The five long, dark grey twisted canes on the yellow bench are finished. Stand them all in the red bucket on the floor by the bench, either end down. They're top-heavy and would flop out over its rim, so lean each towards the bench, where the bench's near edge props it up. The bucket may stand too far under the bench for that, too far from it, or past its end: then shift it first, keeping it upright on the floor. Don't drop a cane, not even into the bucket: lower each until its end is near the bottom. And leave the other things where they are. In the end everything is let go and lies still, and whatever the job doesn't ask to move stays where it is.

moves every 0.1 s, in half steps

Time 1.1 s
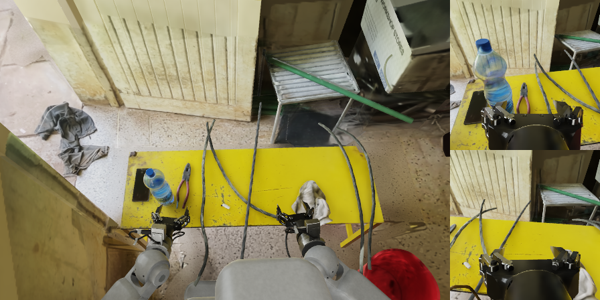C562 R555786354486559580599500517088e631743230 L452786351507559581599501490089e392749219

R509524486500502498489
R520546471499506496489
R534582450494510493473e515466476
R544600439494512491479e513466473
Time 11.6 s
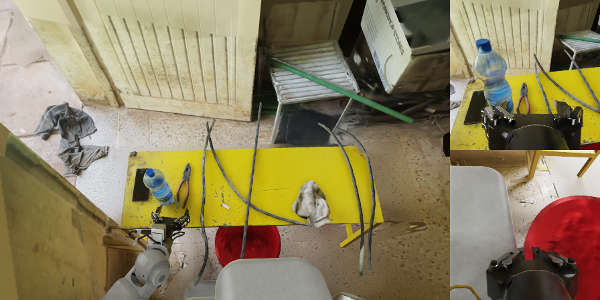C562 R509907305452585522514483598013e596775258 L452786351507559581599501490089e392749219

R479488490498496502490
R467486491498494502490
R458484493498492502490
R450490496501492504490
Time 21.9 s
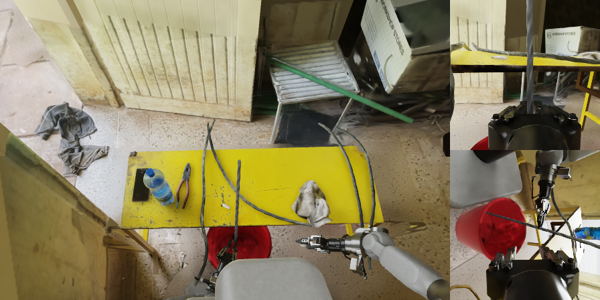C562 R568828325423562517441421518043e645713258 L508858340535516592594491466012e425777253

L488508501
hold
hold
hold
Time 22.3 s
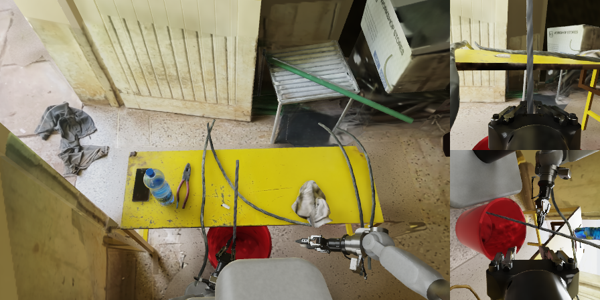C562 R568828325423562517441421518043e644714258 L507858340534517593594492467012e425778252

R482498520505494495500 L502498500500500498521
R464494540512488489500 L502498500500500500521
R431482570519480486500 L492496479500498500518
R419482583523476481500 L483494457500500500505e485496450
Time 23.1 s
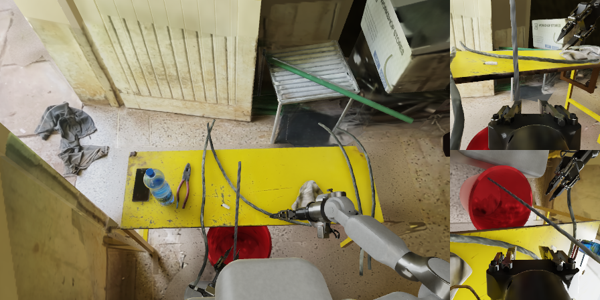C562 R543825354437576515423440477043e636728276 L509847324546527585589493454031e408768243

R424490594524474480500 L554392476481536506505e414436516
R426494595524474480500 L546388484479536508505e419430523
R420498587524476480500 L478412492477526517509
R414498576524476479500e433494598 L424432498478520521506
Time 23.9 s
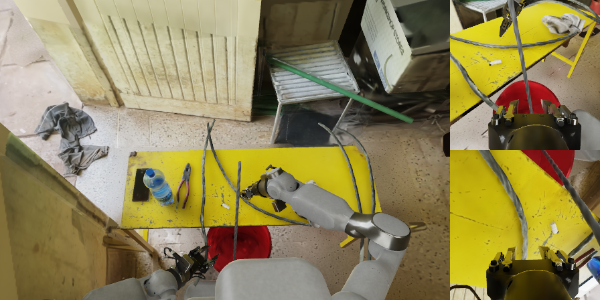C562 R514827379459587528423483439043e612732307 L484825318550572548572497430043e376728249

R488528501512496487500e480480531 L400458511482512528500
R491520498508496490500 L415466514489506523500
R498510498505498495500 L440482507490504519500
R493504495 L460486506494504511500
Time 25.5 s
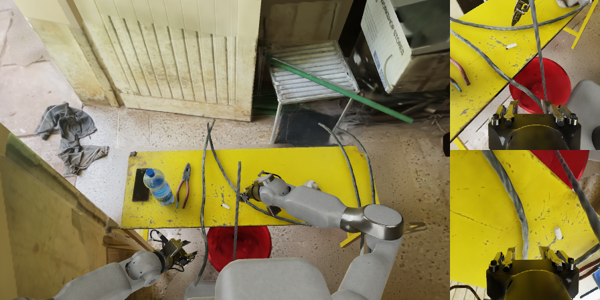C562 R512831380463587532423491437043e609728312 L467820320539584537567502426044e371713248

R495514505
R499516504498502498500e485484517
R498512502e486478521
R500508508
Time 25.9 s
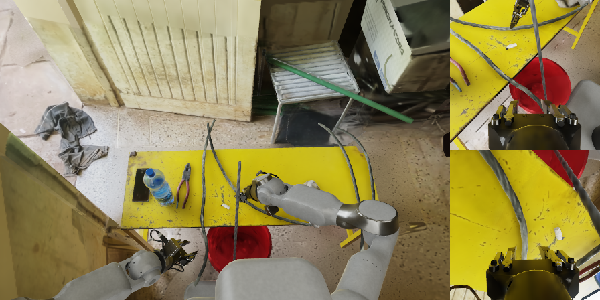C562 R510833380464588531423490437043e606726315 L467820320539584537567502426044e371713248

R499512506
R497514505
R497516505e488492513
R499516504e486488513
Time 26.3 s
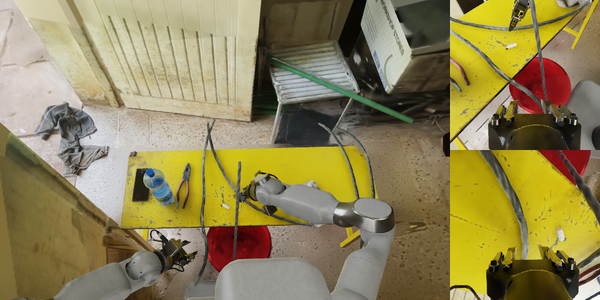C562 R509836381464588531423490438043e604726316 L467820320539584537567502426044e371713248

R499514506
R497514507
R498508502
R500508500
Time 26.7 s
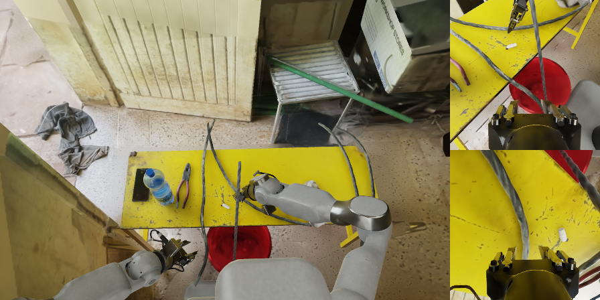C562 R509838382464588531422490438043e602726318 L467820320539584537567502426044e371713248

R500508502e493490508
R500508502e492488510
R501504504
R501506504
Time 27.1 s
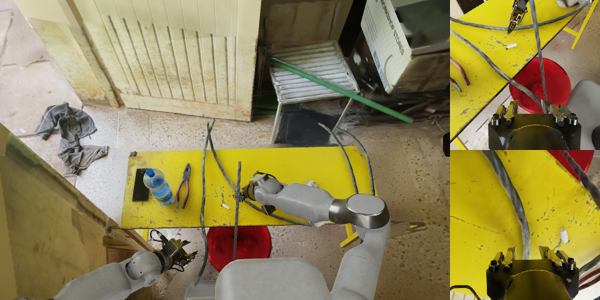C562 R508839382464588531423491438043e601725319 L467820320539584537567502426044e371713248

R498506502
R498508502
R498510500
R500510500
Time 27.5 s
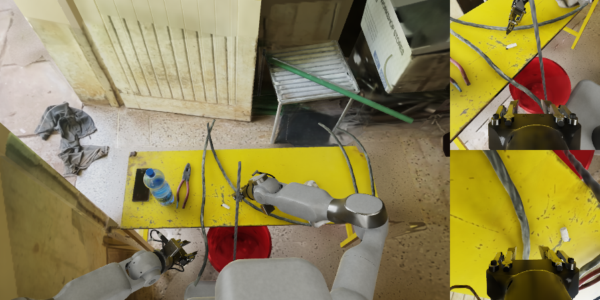C562 R508839383464588532422490438043e600725319 L467820320539584537567502426044e371713248

R500512500
R500500500
R500500500
hold
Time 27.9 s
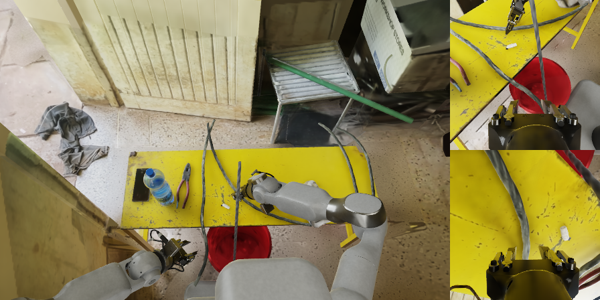C562 R507839384464588531423490437043e599725320 L467820320539584537567502426044e371713248

hold
hold
hold
R502500500500500502460
R502500500500500502460
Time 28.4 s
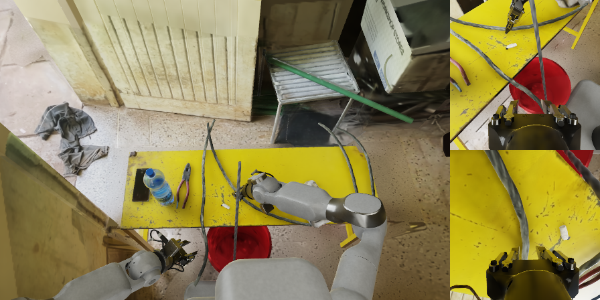C562 R507839384463588531423490437022e599725320 L467820320539584537567502426044e371713248

R504502501502500500469
R500500500502500500488
R500500500500500500487
R500500500500500500487
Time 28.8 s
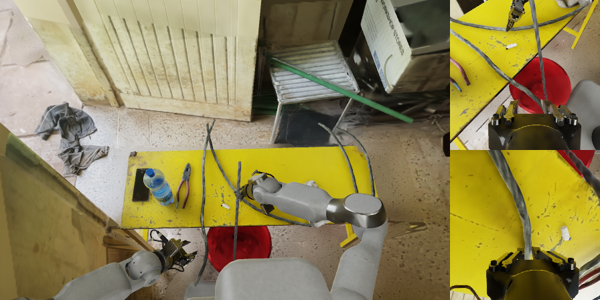C562 R507839384464588532423490437013e600725320 L467820320539584537567502426044e371713248

R500480502498502500490
R499460506498506502490
R505436523497512505490
R513424530495516507490e519458504
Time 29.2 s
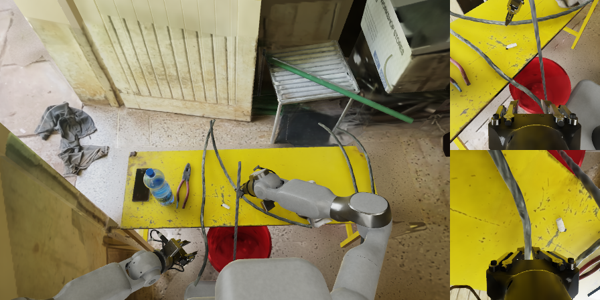C562 R508831385464588531419486443013e602722319 L467820320539584537567502426044e371713248

R516434535497518507490e517460504
R516452529497516505490
R506476511497508503490
R502488508
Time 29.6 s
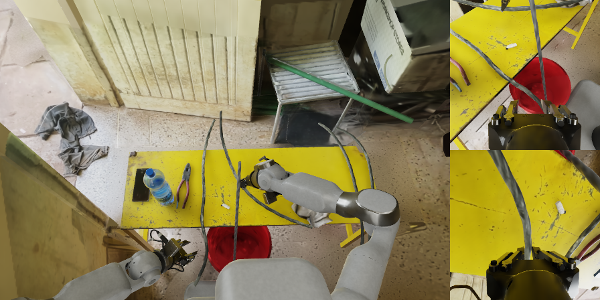C562 R511824389464588532415483450013e604717320 L467820320539584537567502426044e371713248

R498496502
R498496502
R498496502
R498496502
R498496502
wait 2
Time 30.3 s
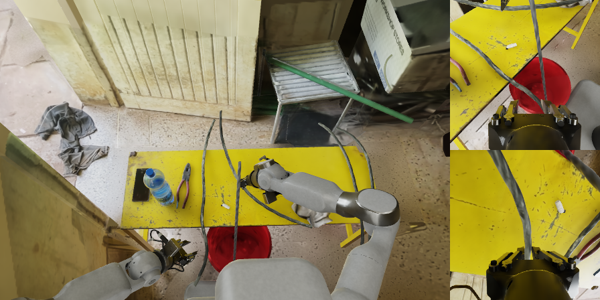C562 R511823390464588532415483450013e605717319 L467820320539584537567502426044e371713248

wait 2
R512482499493506504490
R522464499485514507490
R537436502478524511490
R539420492470530514490e536448486
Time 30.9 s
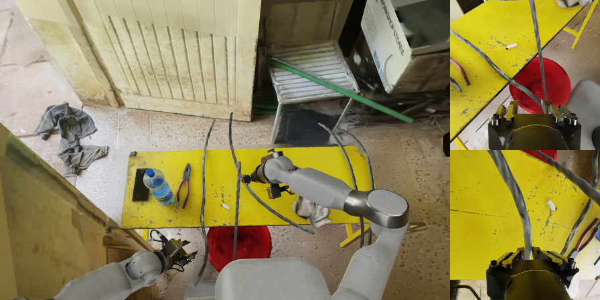C562 R516814387462589523411470466013e609713317 L467820320539584537567502426044e371713248

R539410490471532516490e536440486
R538412486470530514490
R531418475470528513490
R525414474472528512490
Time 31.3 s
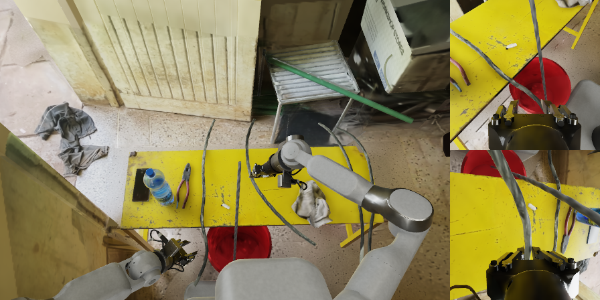C562 R523796383456589512410456496013e616702313 L467820320539584537567502426044e371713248

R518412468472526512490
R517412466471526510490e526452478
R510410461471528510490e525452474
R509410457470530511490
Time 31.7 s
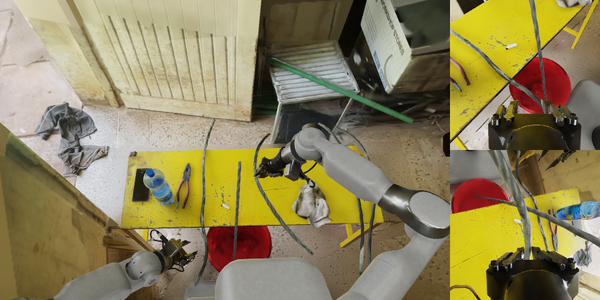C562 R525777374450586501417451525013e622693308 L467820320539584537567502426044e371713248

R505410448468530513490
R500408445468530511490
R494410442468530511490
R487410441468530511490
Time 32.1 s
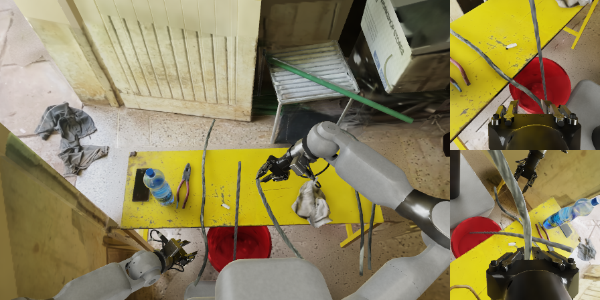C562 R524758362441581492431455556013e628688301 L467820320539584537567502426044e371713248

R485418440468530511490
R481424439468530513490e527502462
R480442437468530513490e528510459
R480454435468530513490
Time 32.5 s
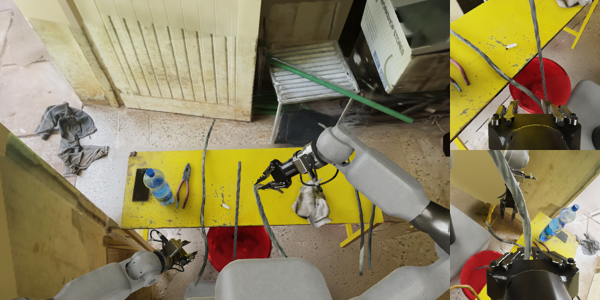C562 R520743349432572488451467580013e634688292 L467820320539584537567502426044e371713248

R482484436470532513490
R485506440472534514490
R489554439473536516490
R492588442477536517490
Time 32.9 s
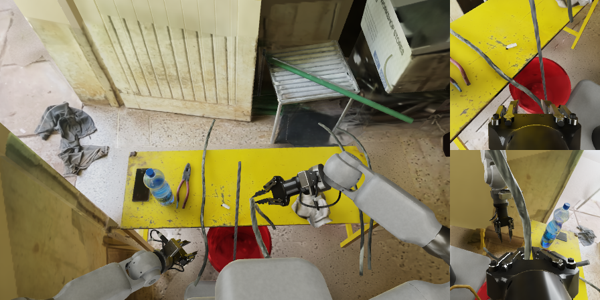C562 R517747339422562496478479595013e640692280 L467820320539584537567502426044e371713248

R495620450481532516490
R496632462485530515490
R500640471488526513490
R503640477492524512490e500542492
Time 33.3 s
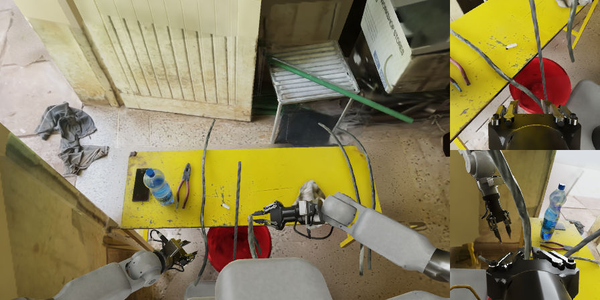C562 R517773334415552509501485599013e643699273 L467820320539584537567502426044e371713248

R505642485494524511490e495550505
R503642487496522511490
R504642489498520509490
R508646488497520507490
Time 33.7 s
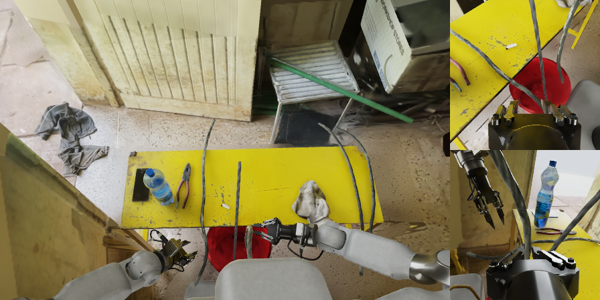C562 R517801333414545523519486597013e640710277 L467820320539584537567502426044e371713248

R510646488497520505490
R510648488495518505490
R509646494495518505490e461598517
R512646499496518501490e456602503
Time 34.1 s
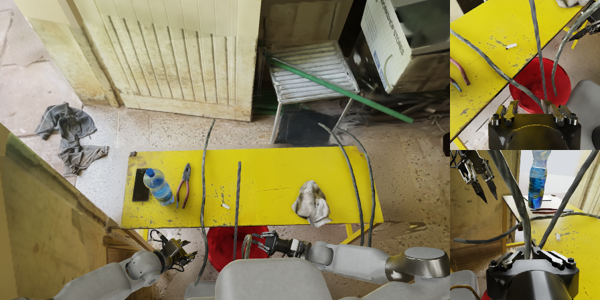C562 R517829332415541534532489594013e632728283 L467820320539584537567502426044e371713248

R512636508496516501490
R507626515494514501490
R509614523494514499490
R507606525493510497490e449572490
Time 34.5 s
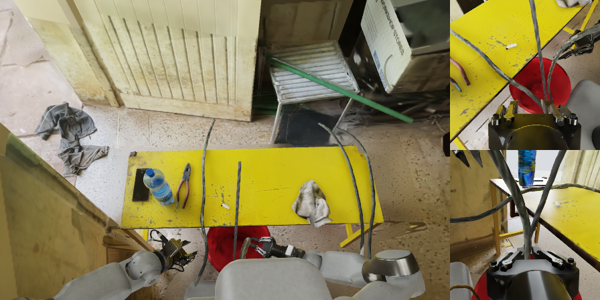C562 R517853335418542540541494591013e621745285 L467820320539584537567502426044e371713248

R506594527491508498490e452566486
R507586531491510498490
R506578529491508498490
R504572528491506498490
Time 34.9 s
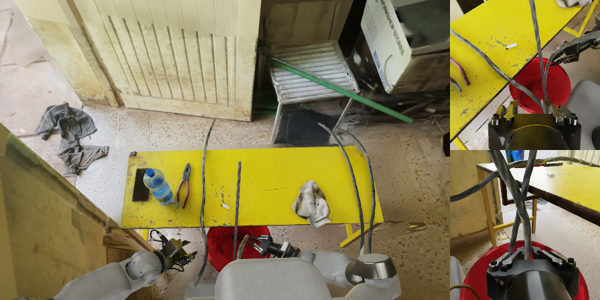C562 R517869341421545541546500589013e611756284 L467820320539584537567502426044e371713248

R506566529491504498490
R506562529491504498490e446546487
R507558531493504497490e446544485
R506554529493506497490
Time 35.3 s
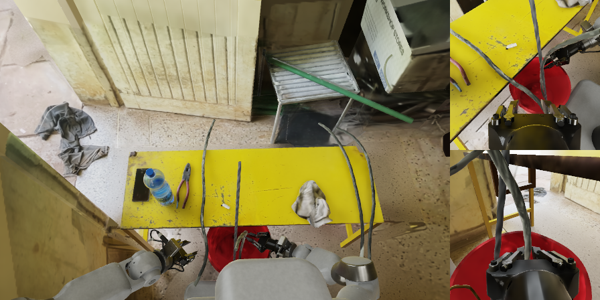C562 R517881347422548540548505588013e600765283 L467820320539584537567502426044e371713248

R507542523493504497490
R506532517
R508518509
R504508501
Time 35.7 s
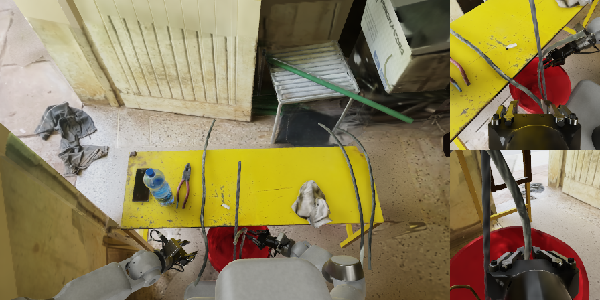C562 R517886350423549540549506587013e593768284 L467820320539584537567502426044e371713248

R502504498
R502502498
R499502496
R497502497
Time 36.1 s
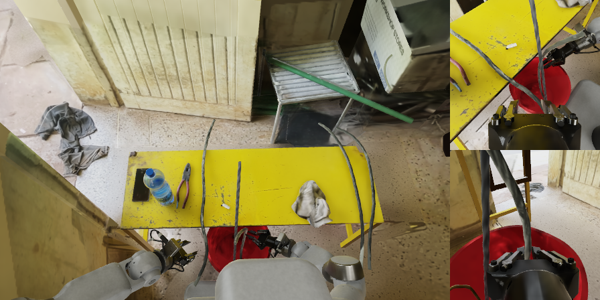C562 R518886350423550540549506587013e593768284 L467820320539584537567502426044e371713248

hold
hold
hold
hold
R500500498500500500519
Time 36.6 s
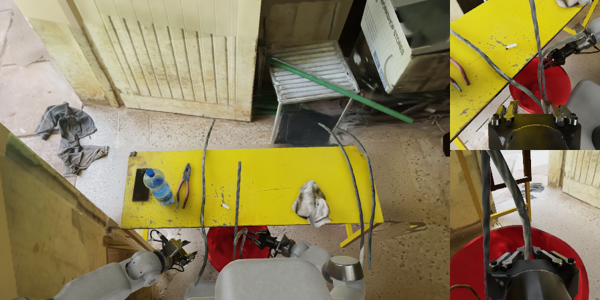C562 R517886350423549540549507587014e592768284 L467820320539584537567502426044e371713248

R500500498500500500519
R500500500500500500516
R502500500500500500505
hold
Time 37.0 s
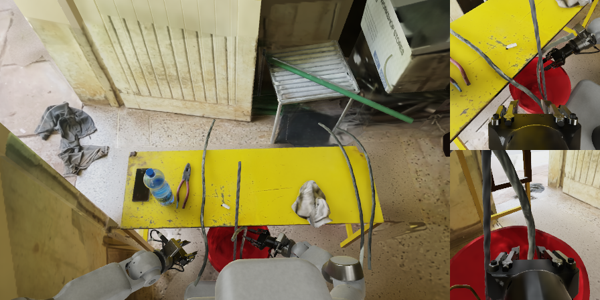C562 R517886350423549540549507587031e593768284 L467820320539584537567502426044e371713248

hold
hold
R517492492
R532482485
R553466468497502497500
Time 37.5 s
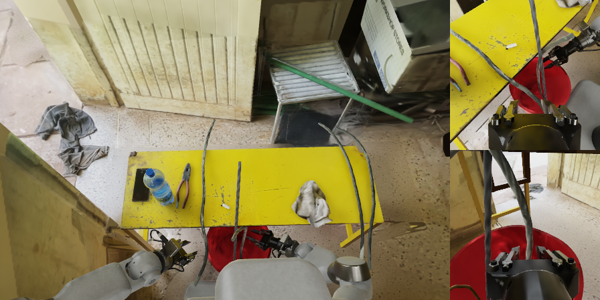C562 R522884348423550541550506586031e600765283 L467820320539584537567502426044e371713248

R554448456495502497500
R543432450491504496500
R528426451489506494500e600430460
R516414452488506492500e591426456
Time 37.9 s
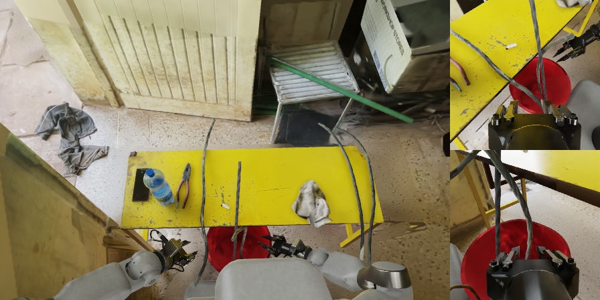C562 R535872338429558540555509583031e621750277 L467820320539584537567502426044e371713248

R519410455488508490500
R517398466487510488507
R517392474485512487507
R516380497485514485510
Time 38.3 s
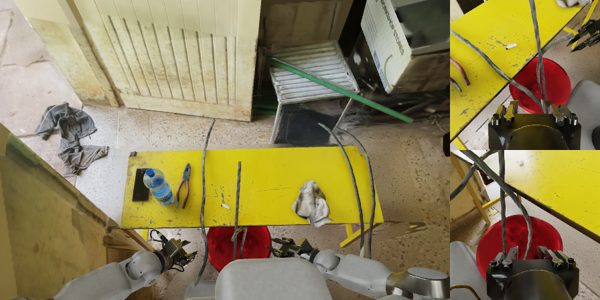C562 R542854332441571538564511576038e635732270 L467820320539584537567502426044e371713248

R517376515486516481506
R519376543488516480505
R524382556487516478500
R540396581491518477500
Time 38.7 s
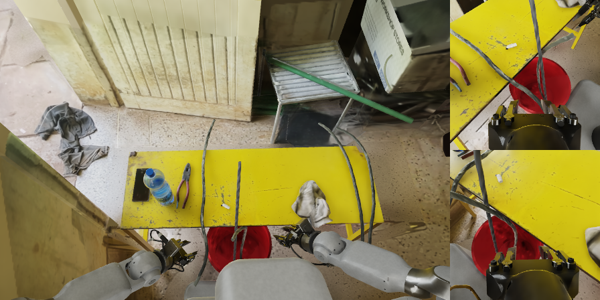C562 R550832340460585535575508566043e641719269 L467820320539584537567502426044e371713248

R546406592494518481500
R566430600494520483500
R579446604495520485500
R592468603495522487500
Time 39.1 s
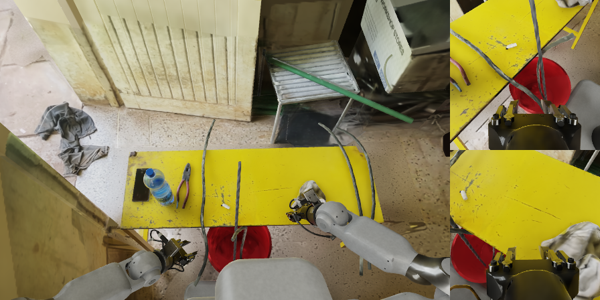C562 R564819359476591534584502554043e641715273 L467820320539584537567502426044e371713248

R597478602498522490500
R610490593496522491500
R613496588494522491500
R619500581494522489500
